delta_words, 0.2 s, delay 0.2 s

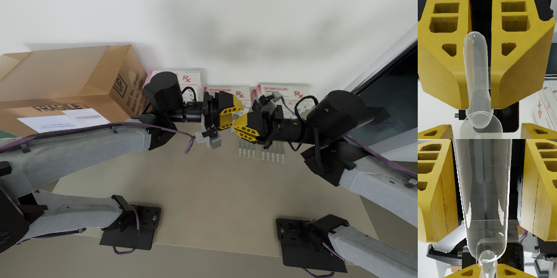R 62 268 180, -99 0 14, 0 100 -1, 7. L 65 269 223, 100 1 -5, -1 100 -2, 39. Camera 555, -3 88 47, 100 4 0

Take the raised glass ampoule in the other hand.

R down 1 tipaway 0 close 6 L right 0 close 28
